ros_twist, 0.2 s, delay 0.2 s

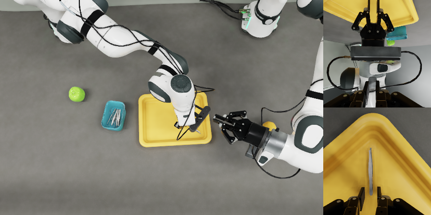R 539 108 25, 9 11 -99, 79 -61 1, 26. L 593 207 253, -48 -86 -19, 88 -48 -1, 16. Camera 838 36 1053, -34 -4 -94, 0 100 -4

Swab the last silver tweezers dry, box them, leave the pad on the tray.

right_twist: {linear: {x: -0.002, y: -0.001, z: -0.002}, angular: {x: 0.00, y: 0.00, z: 0.00}}
right_gripper: {position: 0.025}
left_twist: {linear: {x: 0.000, y: 0.000, z: 0.000}, angular: {x: 0.00, y: 0.00, z: 0.00}}
left_gripper: {position: 0.000}
